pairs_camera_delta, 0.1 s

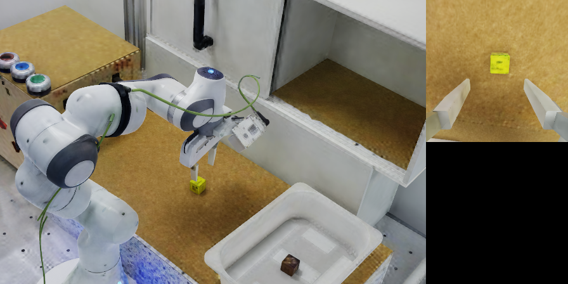R -30 79 1760, -8 76 65, 55 -51 66, 79. Camera 1284, 6 -77 -64

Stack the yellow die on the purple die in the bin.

position x=-5 y=+2 z=+11 rotation rx=-0.7 ry=+2.1 rz=+0.5 grip=+1
